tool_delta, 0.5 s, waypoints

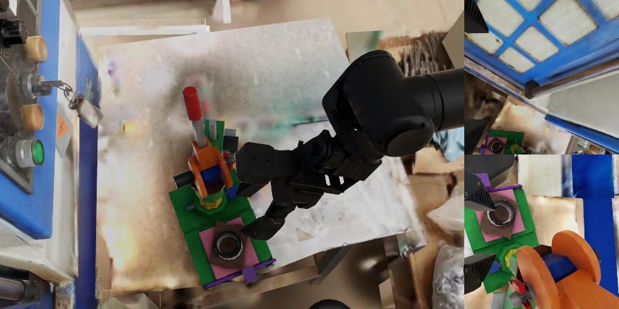R 24 931 264, -48 87 -10, -8 7 99, 60. L -209 511 -73, -32 84 44, 81 0 59, 108. Camera 1039, 0 93 37, 100 0 0

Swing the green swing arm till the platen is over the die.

R504574462504505488492 L500500500500500500501
